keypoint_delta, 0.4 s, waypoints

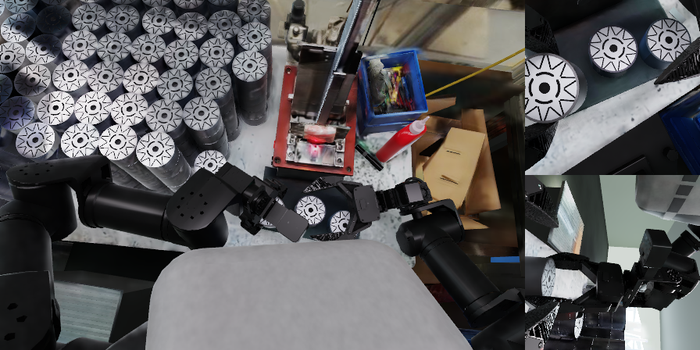R 89 713 106, -98 -4 -17, -17 -7 98, 92. L 20 788 125, 25 97 -2, -58 13 -80, 76. Camera 849, 0 96 27, 100 0 0

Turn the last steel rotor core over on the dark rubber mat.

R506504495502503496499506505 L525497509473495509451518480
